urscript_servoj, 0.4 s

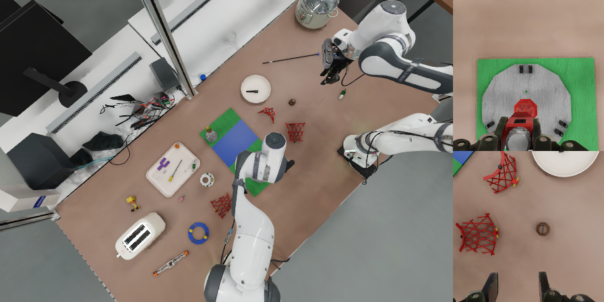R joints -11 -23 12 -130 13 108 -45, 438 -460 347, -1 13 -99, 69 -72 -10, 42. L joints -33 21 -27 -100 -1 112 124, 308 3 216, -24 1 -97, 3 100 0, 24. Camera 409 205 1181, 10 -9 -99, -68 -74 0
servoj([-0.1878, -0.3963, 0.2178, -2.2708, 0.2345, 1.8834, -0.7862]) # right
rq_move(129) # right
servoj([-0.5731, 0.3669, -0.4763, -1.7475, -0.0117, 1.9578, 2.1694]) # left
rq_move(182) # left

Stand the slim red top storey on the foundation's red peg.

servoj([-0.1878, -0.3939, 0.2182, -2.2667, 0.2345, 1.8834, -0.7862]) # right
servoj([-0.5747, 0.3889, -0.4731, -1.7577, -0.0060, 1.9876, 2.1702]) # left
rq_move(255) # left
